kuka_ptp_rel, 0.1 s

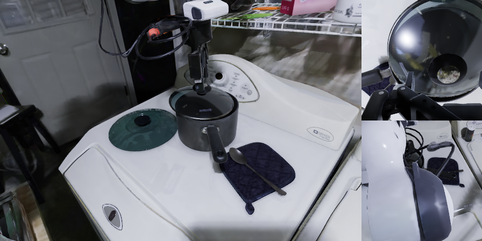R joints 33 13 -41 -108 4 121 46, 611 -74 177, 3 -9 -100, 81 58 -3, 87. Camera 214 -461 439, 51 65 -56, 74 -66 -8

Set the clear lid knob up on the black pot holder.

PTP_REL {A1 -0.06, A2 0.23, A3 0.09, A4 -0.11, A5 0.04, A6 0.29, A7 -0.01}
GRIP(86.8)
